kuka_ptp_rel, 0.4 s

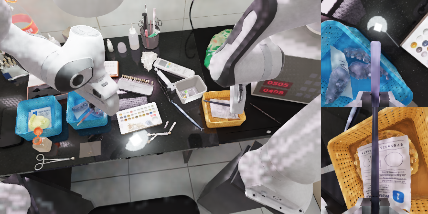R joints -24 3 -13 -170 6 151 -23, 229 -363 65, -37 -1 -93, 87 -35 -34, 8. L joints 8 15 8 -146 -4 144 48, 282 122 76, -20 19 -96, -69 -72 0, 8. Camera -110 -60 728, 48 -6 -88, -14 -99 -1

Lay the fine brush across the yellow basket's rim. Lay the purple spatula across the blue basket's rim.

R: PTP_REL {A1 0.04, A2 0.74, A3 0.16, A4 0.21, A5 0.33, A6 0.44, A7 -0.17}
R: GRIP(19.2)
L: PTP_REL {A1 -0.02, A2 0.47, A3 -0.02, A4 0.14, A5 -0.19, A6 0.14, A7 -0.01}
L: GRIP(18.2)
